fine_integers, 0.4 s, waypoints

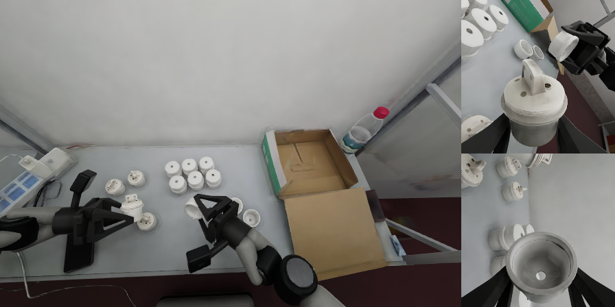R 434 -39 135, 62 75 -21, 39 -6 92, 47. L 416 125 122, 10 -96 -25, -63 -26 74, 39. Camera 299 -96 579, 53 -5 -84, -4 -100 3
43407,-3877,13538,11321,19918,18186,4653,41591,12539,12207,17753,-5518,5704,3920

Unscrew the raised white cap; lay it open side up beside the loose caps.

41417,-8017,11272,16547,18059,18751,71,43358,15098,9967,19039,-6446,8041,0
